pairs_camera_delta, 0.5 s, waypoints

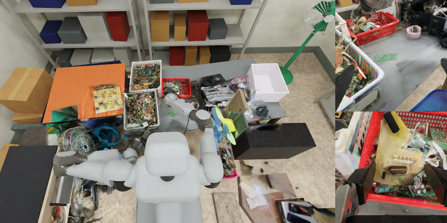R 8 -199 1604, -3 -33 94, 99 -10 -1, 63. L -90 127 1289, 50 -51 70, 85 45 -27, 99. Camera 1408, -1 -51 -86

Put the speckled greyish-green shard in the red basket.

R: position x=+6 y=+4 z=+33 rotation rx=+7.2 ry=-2.2 rz=-9.0 grip=-40 | L: position x=+0 y=+0 z=+0 grip=+1
